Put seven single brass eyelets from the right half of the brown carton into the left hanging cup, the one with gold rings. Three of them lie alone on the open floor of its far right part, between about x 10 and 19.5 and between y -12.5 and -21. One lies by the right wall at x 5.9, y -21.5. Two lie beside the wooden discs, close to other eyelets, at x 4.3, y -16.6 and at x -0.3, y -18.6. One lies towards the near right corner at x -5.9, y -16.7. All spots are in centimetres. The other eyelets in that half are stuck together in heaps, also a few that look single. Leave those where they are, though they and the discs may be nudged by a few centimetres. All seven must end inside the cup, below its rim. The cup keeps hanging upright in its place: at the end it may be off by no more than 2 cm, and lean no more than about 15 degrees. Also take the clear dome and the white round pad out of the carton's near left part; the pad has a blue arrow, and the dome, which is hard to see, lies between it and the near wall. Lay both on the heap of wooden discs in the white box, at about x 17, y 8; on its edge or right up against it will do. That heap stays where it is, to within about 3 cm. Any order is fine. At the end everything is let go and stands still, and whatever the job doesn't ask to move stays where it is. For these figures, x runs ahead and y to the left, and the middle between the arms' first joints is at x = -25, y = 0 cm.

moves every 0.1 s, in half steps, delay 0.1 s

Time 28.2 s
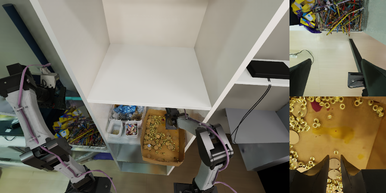C550 R549715361504588547600496499019 L395639351495586550600507499087

R495486509504500503500
R497496506502500502500
R497502504
R500508502500500500500
R503514496
R505518493494500497500
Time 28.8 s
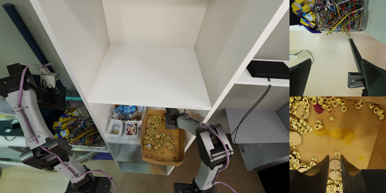C550 R548715362503588548600497499019 L395639351495586550600507499087

R505516493
R503512496
R504510499
R502506500
R502504500
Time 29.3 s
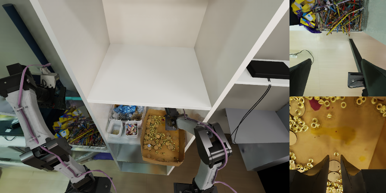C550 R549718361504589546600496499019 L395639351495586550600507499087

hold
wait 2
R503508505500502500500
R503514506500504500500
R503514505
R504512499498504498500
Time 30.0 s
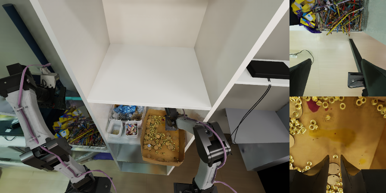C550 R549720361504589546600496499019 L395639351495586550600507499087

R503510496496504497500
R505514493
R505516493494502497500
R505518491492502497500
R505518491492502497500
R503516490494502497500
R503516490494502497487
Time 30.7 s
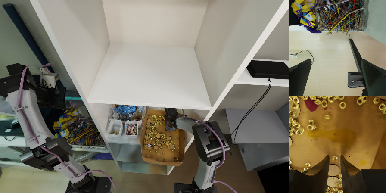C550 R549722361505589545600495499019 L395639351495586550600507499087

R505516491494504497487
R503516490494502499493
R499518490492502499500
R499516490492502499500
R501516490494502499500
